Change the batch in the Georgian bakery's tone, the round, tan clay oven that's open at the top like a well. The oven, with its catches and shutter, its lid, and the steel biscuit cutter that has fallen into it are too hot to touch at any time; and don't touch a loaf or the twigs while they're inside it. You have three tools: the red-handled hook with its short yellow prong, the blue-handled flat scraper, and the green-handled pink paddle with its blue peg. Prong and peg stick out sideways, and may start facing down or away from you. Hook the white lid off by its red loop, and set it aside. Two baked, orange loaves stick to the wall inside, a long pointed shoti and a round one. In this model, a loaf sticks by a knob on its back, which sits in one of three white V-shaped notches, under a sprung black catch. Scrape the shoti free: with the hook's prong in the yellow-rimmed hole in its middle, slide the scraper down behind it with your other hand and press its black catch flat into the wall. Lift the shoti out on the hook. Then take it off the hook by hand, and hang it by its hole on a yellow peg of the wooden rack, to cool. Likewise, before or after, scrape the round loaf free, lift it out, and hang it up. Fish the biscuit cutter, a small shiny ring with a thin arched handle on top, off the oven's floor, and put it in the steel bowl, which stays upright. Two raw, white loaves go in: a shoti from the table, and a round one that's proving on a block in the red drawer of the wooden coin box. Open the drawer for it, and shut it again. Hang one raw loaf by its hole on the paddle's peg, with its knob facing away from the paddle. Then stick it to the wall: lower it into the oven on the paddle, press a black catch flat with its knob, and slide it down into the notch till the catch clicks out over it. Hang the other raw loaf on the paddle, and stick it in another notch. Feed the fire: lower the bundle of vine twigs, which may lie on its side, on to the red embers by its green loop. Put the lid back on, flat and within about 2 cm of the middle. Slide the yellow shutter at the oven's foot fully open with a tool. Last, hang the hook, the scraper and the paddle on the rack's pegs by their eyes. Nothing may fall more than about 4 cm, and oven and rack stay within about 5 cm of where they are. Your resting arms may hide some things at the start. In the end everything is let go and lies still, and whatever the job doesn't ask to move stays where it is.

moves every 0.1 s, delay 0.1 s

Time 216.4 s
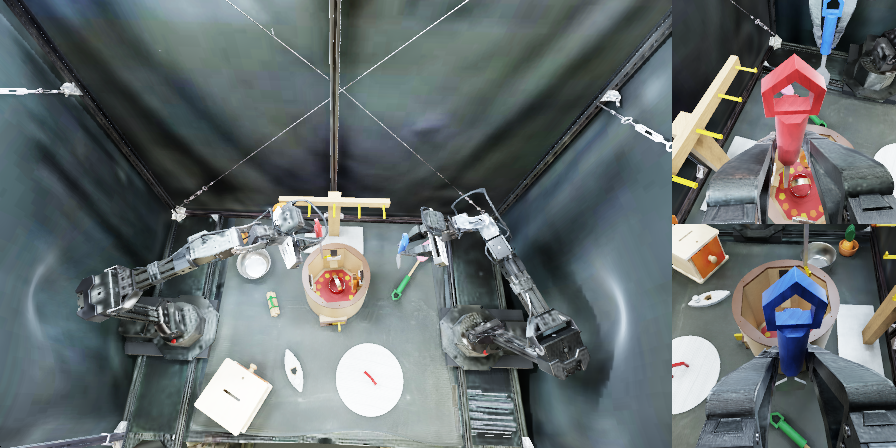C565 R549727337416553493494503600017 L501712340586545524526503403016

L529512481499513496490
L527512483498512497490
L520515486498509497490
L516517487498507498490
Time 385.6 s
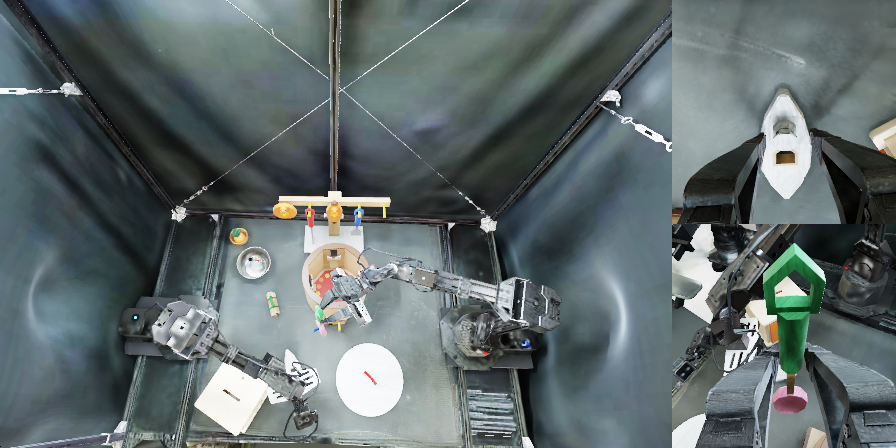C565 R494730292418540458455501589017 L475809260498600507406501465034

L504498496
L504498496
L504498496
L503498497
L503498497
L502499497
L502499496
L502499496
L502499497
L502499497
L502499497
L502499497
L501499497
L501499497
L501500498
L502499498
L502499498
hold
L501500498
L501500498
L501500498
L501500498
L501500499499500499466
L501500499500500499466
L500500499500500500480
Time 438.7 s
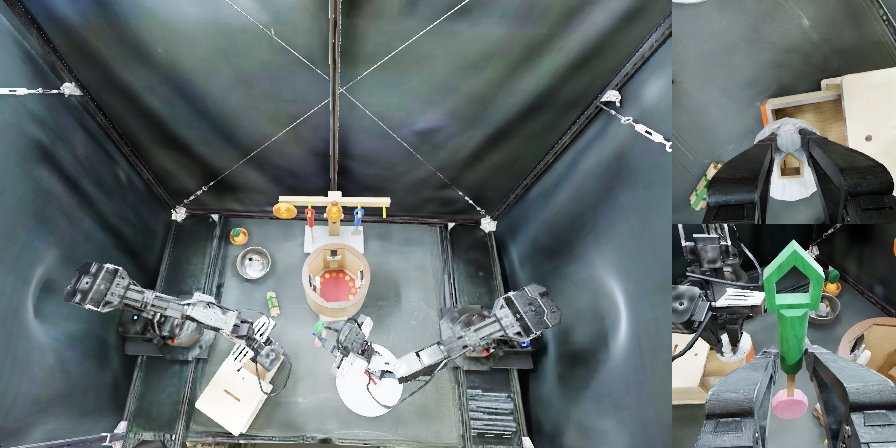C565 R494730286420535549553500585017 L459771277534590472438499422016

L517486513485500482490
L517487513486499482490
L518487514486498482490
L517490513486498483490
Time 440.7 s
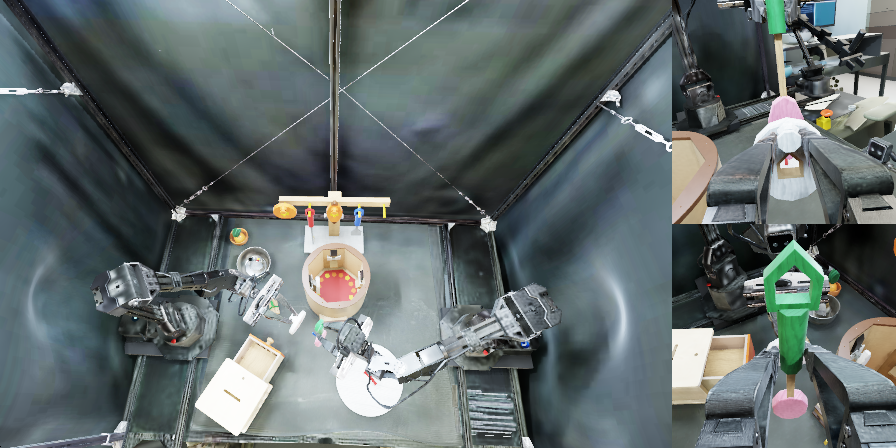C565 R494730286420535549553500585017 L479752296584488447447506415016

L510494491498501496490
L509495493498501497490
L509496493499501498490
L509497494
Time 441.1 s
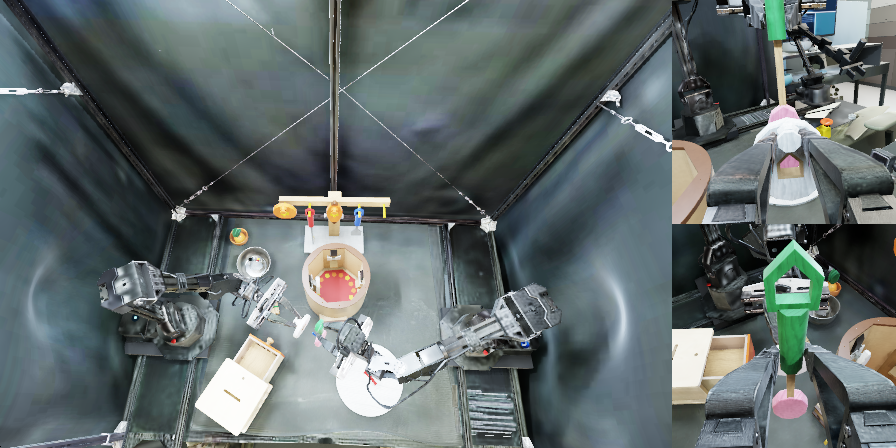C565 R494730286420535549553500585017 L482752294583485446447505416016

L507497496499501498490
L504497497
L502497499
L499498500499500498490
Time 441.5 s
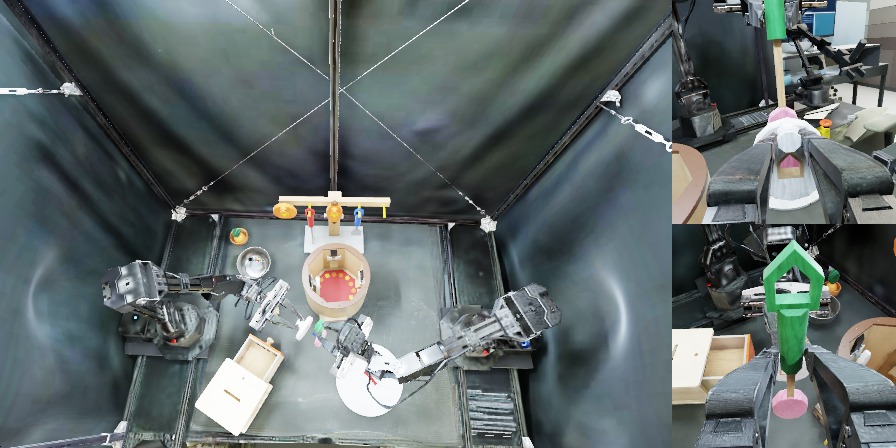C565 R494730286420535549553500585017 L483752293583485446446505416016

L498499501499499499490
L498500501
L498500501
L498499501
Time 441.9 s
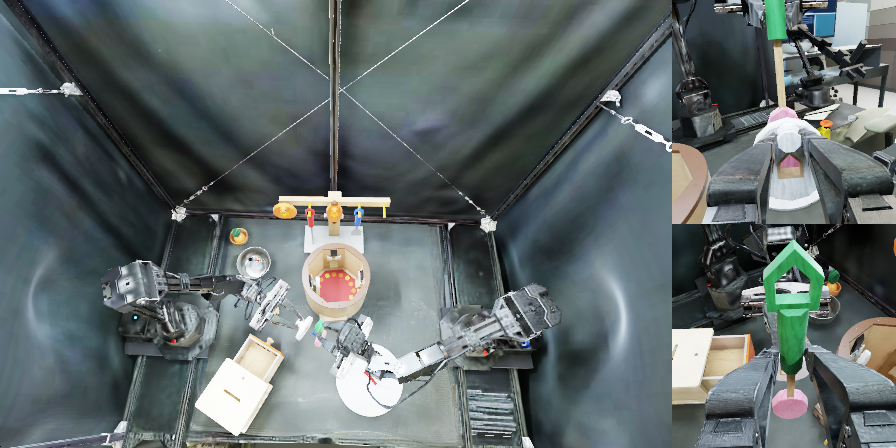C565 R494730286420535549553500585017 L483752293583485446447505416016

L498498501
L498498500
L499498500
hold
hold
L499499501
L499499501
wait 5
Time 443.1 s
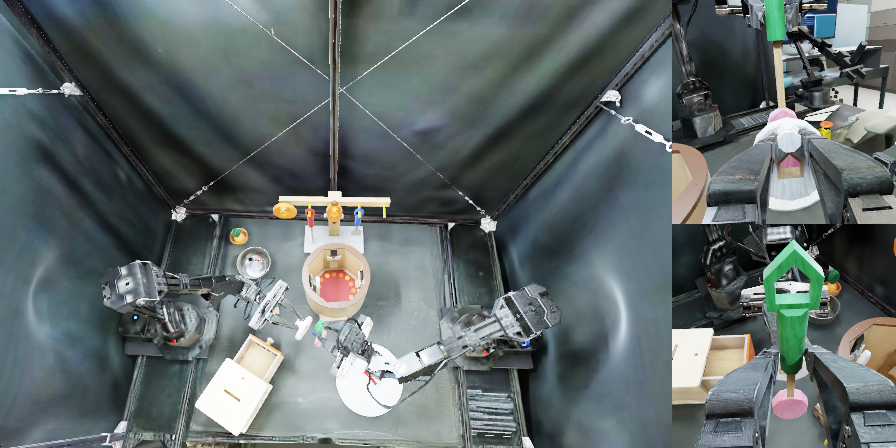C565 R494730286420535549553500585017 L483752293583484447447505415016

hold
hold
L504500498
R500500501 L508498498500499499490
R500500501 L510497497
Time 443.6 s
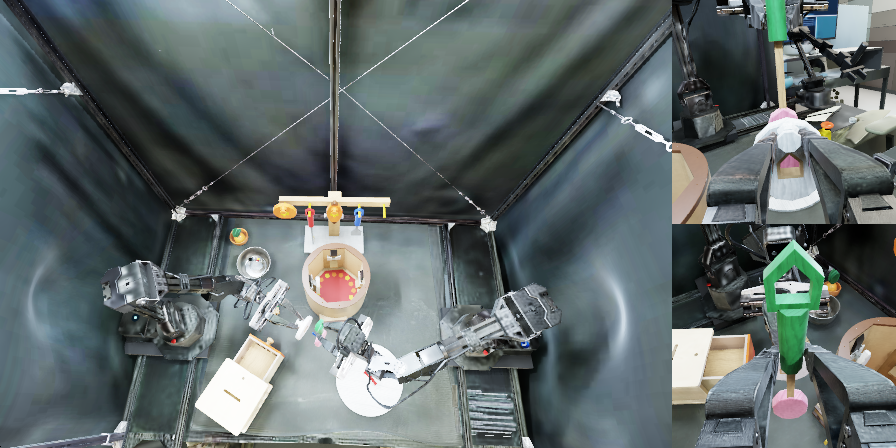C565 R494730286420535549553500585017 L483752293584484448448504415016

L510496495501499498490
L510496495501498498490
L508497495
L506498496
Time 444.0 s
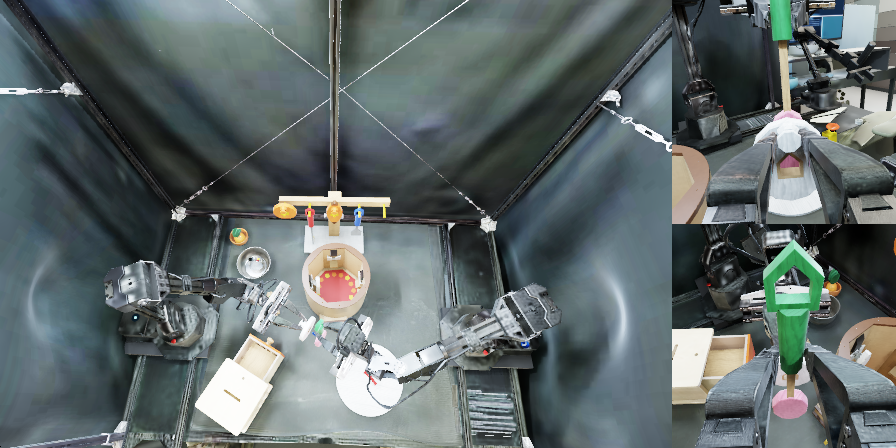C565 R494730286420535549553500585017 L485752292585483450450505414016

R500501501 L503497498
L501498499
L499499500500500500490
hold
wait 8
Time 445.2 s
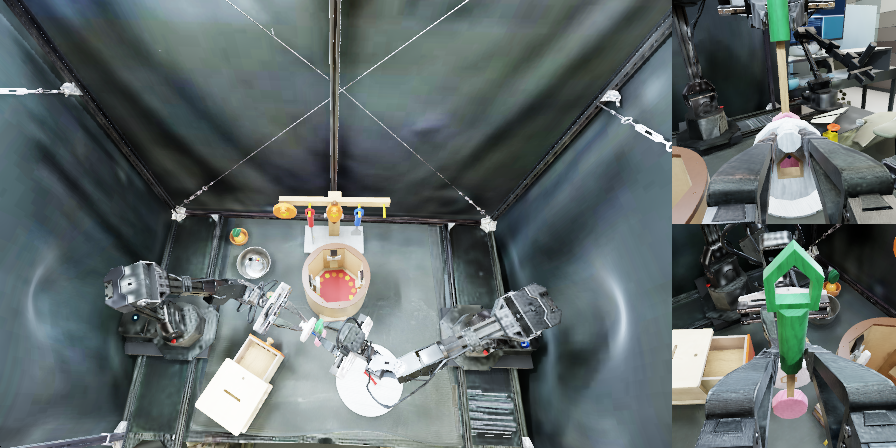C565 R494730286421535549553500585017 L485752292585483450450505414016

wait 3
R499500500 L504497498
L507494496
L510496495
L512498494
L512500494
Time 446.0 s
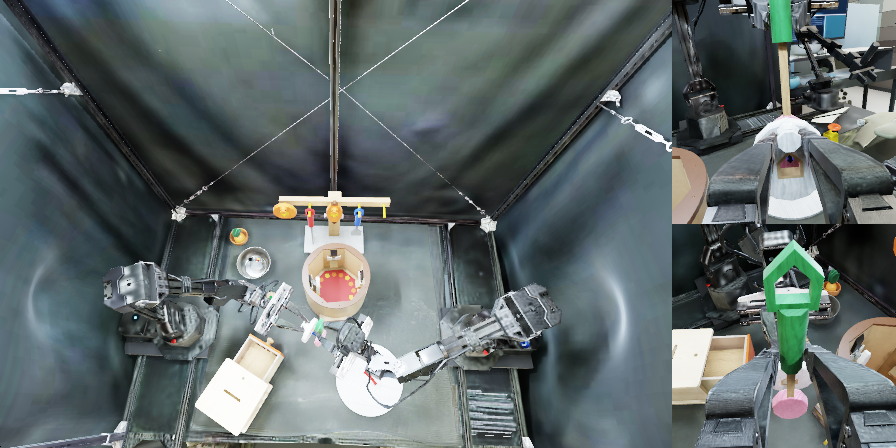C565 R494730286421535549553500585017 L487752291585484451450504413016

L512499493
L509498495
L508498495
L509498495
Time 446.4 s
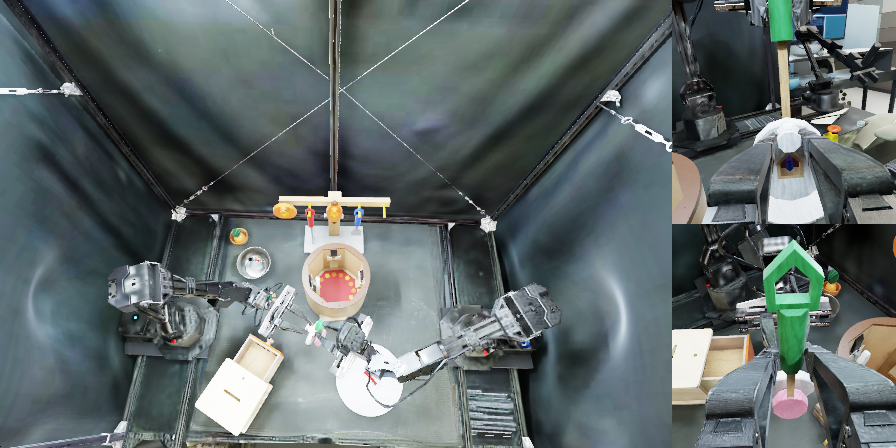C565 R494730286421535549553500585017 L490752289585484451450503413016

L508498495
L506498496
L504498498
L502499499
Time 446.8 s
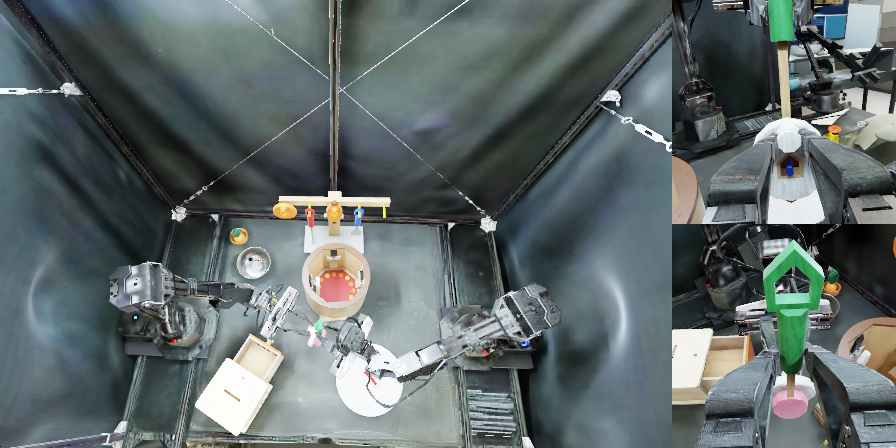C565 R493730286421535549553500585017 L491752289585484451450503413016

L500502500
hold
hold
hold
hold
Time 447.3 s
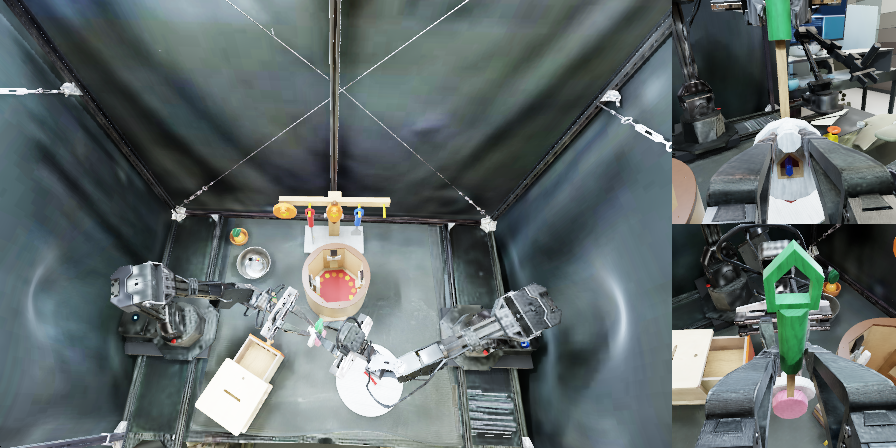C565 R493730286421535549553500585017 L491752288585483450450504414016

hold
hold
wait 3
R502501501 L500501500500500502490
R504502502 L500504500501501503490
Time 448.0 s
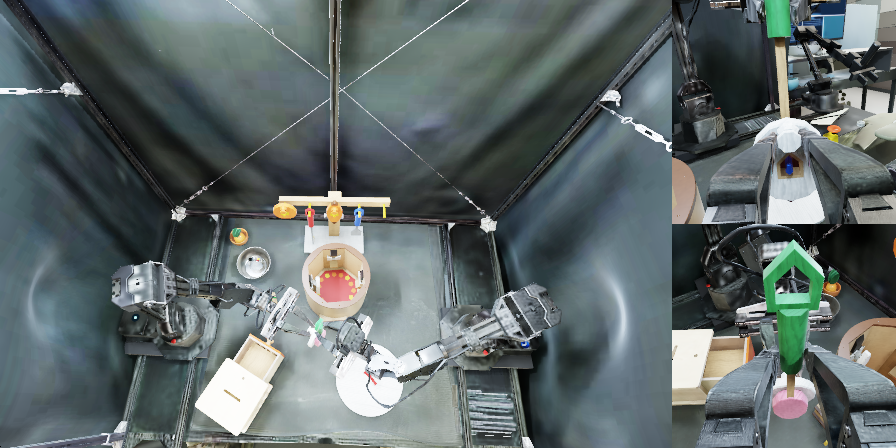C565 R493730286421535549553500585017 L491753288585484450450504414016

R503502502 L501504500500500501490
R503501501 L501503502
R501500501 L502501501
R499499500
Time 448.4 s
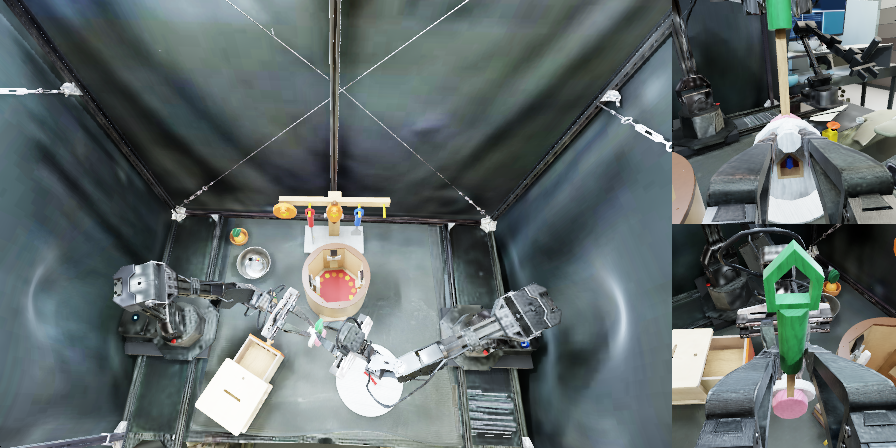C565 R493730286421535549553500585017 L491754288585485450450504414016

L500500501
L500500502
L499501502500499500522
L500501501500499500522
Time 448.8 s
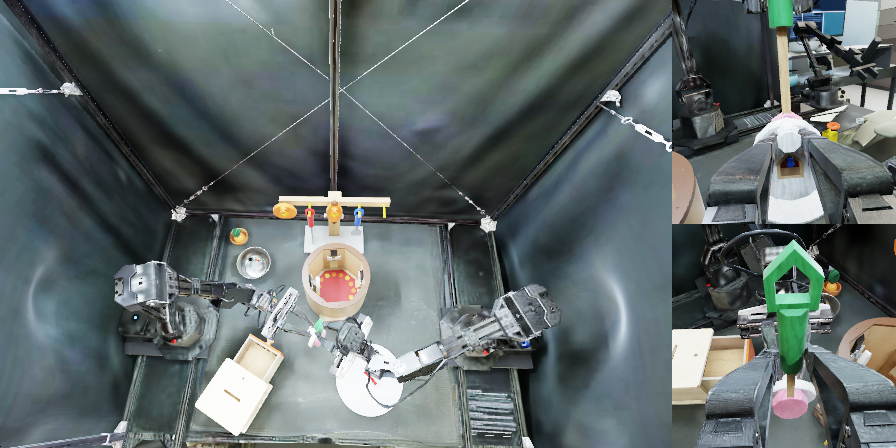C565 R493730286421535549553500585017 L491754289585485450450504414019

L500500501500500500518
hold
hold
hold
